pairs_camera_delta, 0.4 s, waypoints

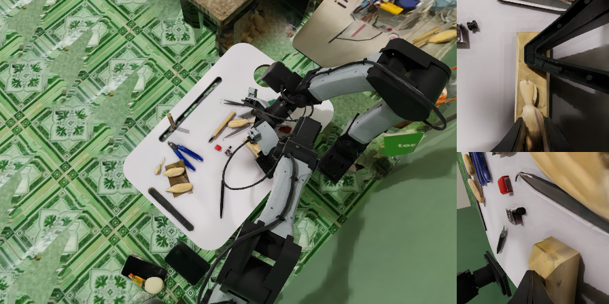R 72 -38 881, -63 68 36, 45 -5 89, 0. L 102 7 860, -25 -8 96, 77 -61 16, 15. Camera 878, 0 -25 -97

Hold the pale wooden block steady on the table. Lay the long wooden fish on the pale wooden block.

R: position x=+9 y=+5 z=+21 rotation rx=+1.5 ry=+5.0 rz=-0.4 | L: position x=+1 y=-3 z=+2 rotation rx=+0.6 ry=-0.8 rz=+0.3 grip=-4
